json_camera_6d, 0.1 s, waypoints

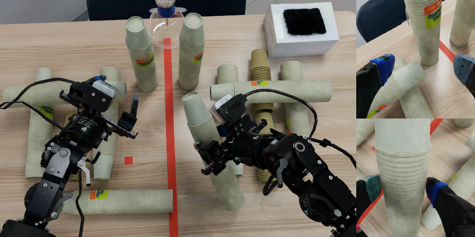R 59 40 693, -57 -11 82, 73 -52 44, 51. L -122 -64 715, 38 -69 62, 87 50 2, 71. Camera 818, 0 -31 -95
{"right": {"position": [0.059, 0.040, 0.693], "rotation": [-0.375, -0.849, -0.373, 0.732, -0.518, 0.443], "gripper": 0.051}, "left": {"position": [-0.122, -0.064, 0.715], "rotation": [0.325, -0.530, -0.783, 0.868, 0.497, 0.024], "gripper": 0.071}}

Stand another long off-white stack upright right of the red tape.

{"right": {"position": [0.035, -0.052, 0.664], "rotation": [-0.029, -0.549, -0.835, 0.768, -0.547, 0.333], "gripper": 0.040}, "left": {"position": [-0.166, -0.057, 0.735], "rotation": [0.818, -0.469, -0.333, 0.565, 0.764, 0.311], "gripper": 0.071}}
